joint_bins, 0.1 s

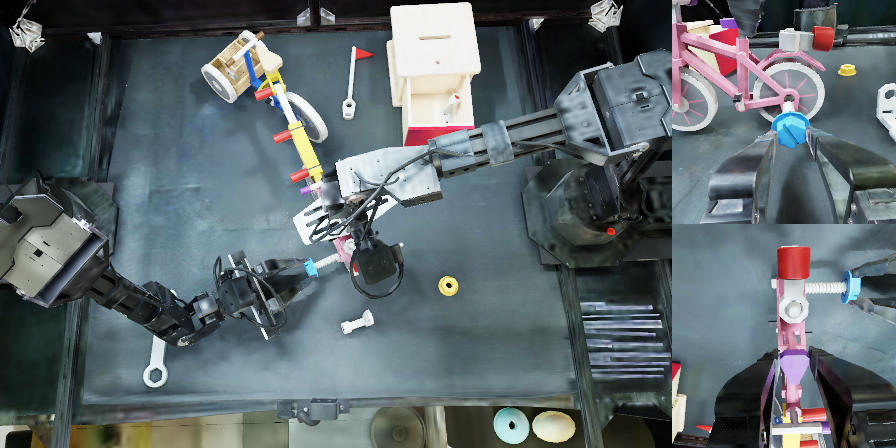R joints 7 14 0 -4 73 -104, -37 -37 124, 6 4 -100, -40 92 1, 23. L joints -37 37 38 -63 -79 19, -94 27 42, 40 -91 -7, -91 -40 -7, 24. Camera -290 -27 914, 30 0 -95, -3 -100 -1

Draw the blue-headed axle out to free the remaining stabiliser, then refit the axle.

128 128 128 128 128 128 0 129 128 127 129 129 129 0
